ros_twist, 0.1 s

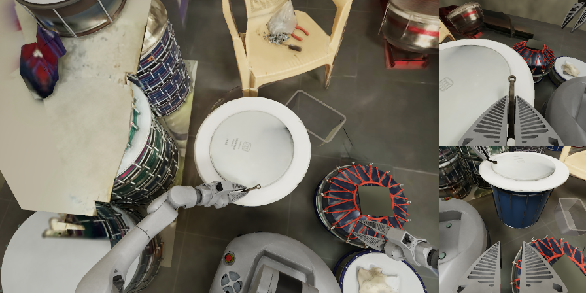R 461 -179 113, 14 60 -79, 98 -21 1, 42. L 430 282 100, 44 -58 -69, -77 -64 5, 13. Base. Camera 261 224 1204, 27 20 -94, 39 -92 -8

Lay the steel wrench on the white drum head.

right_twist: {linear: {x: 0.000, y: 0.000, z: 0.000}, angular: {x: 0.00, y: 0.00, z: 0.00}}
right_gripper: {position: 0.043}
left_twist: {linear: {x: 0.120, y: 0.094, z: -0.046}, angular: {x: 0.10, y: -0.02, z: 0.35}}
left_gripper: {position: 0.000}
cmd_vel: {linear: {x: 0.000, y: 0.000}, angular: {z: 0.00}}
